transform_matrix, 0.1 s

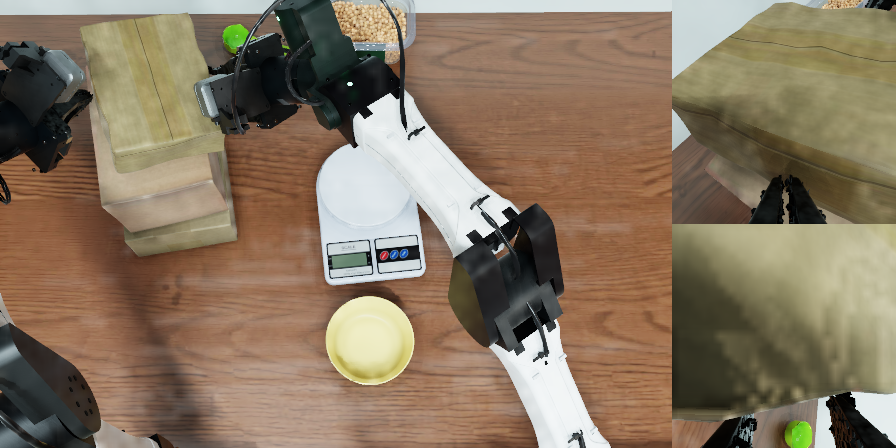R 492 194 210, 26 84 -48, 67 20 71, 30. L 440 345 265, 70 -48 -53, -67 -69 -27, 0. Camera 39 34 921, 35 2 -94, 0 -100 -2
right matrix: -0.692 0.674 0.257 0.492 0.506 0.199 0.839 0.194 0.514 0.711 -0.479 0.210; gripper: 0.030
left matrix: 0.235 -0.673 0.701 0.440 -0.542 -0.690 -0.480 0.345 0.806 -0.267 -0.527 0.265; gripper: 0.000

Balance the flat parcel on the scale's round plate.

right matrix: -0.791 0.579 0.198 0.460 0.373 0.199 0.906 0.154 0.485 0.791 -0.373 0.273; gripper: 0.029
left matrix: 0.210 -0.724 0.657 0.441 -0.516 -0.653 -0.555 0.263 0.830 -0.223 -0.511 0.268
